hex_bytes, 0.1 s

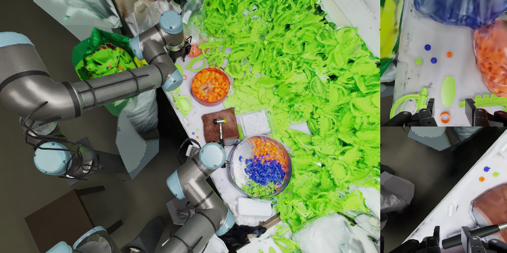R 84 1012 41, 7 100 0, 33 -2 94, 34. L -54 1048 475, 3 100 -1, 80 -2 60, 48. Camera 1121, 0 99 17, 100 0 0

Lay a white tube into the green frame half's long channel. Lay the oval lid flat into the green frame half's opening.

7FF7F886A80881281C9B97FB80480E80080080073C
